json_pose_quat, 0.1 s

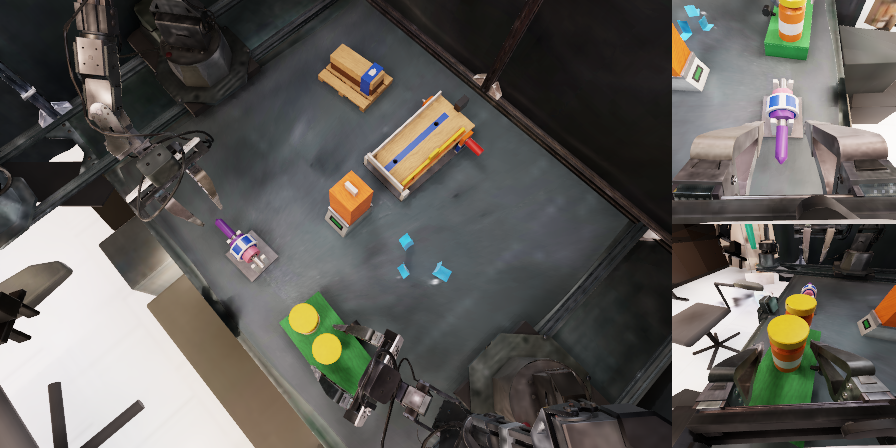R -204 -177 77, -31 90 -30, 95 32 -2, 68. L -204 133 128, 4 -77 -64, -100 -8 2, 36. Camera -187 -190 793, 19 22 -96, 74 -67 -1
{"right": {"position": [-0.204, -0.177, 0.077], "rotation": [0.486, -0.474, -0.650, -0.342], "gripper": 0.068}, "left": {"position": [-0.204, 0.133, 0.128], "rotation": [0.297, 0.668, -0.611, 0.305], "gripper": 0.036}}

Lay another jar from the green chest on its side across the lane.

{"right": {"position": [-0.205, -0.176, 0.077], "rotation": [0.488, -0.474, -0.649, -0.341]}, "left": {"position": [-0.200, 0.133, 0.089], "rotation": [0.286, 0.659, -0.620, 0.315]}}
